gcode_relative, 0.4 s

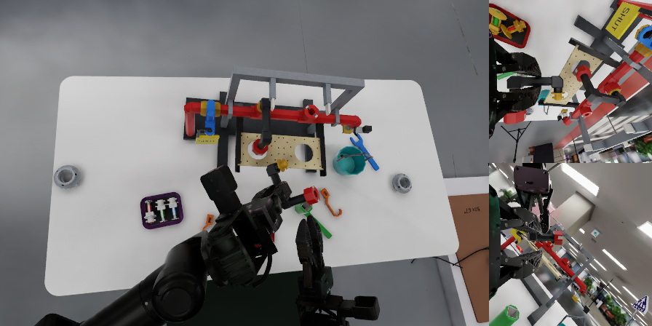R 333 -62 189, 96 13 26, 28 -67 -68, 32. L 413 -3 193, 52 -54 -66, 15 -70 69, 18. Camera 306 191 850, 24 -17 -95, -7 -98 16

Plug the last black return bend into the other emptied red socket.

T1 G91 G1 X0.2 Y0.0 Z0.1 A0.0 B0.0 C0.0 S33.2
T2 G91 G1 X-1.1 Y-14.0 Z-4.5 A-1.8 B-0.3 C0.5 S0.0
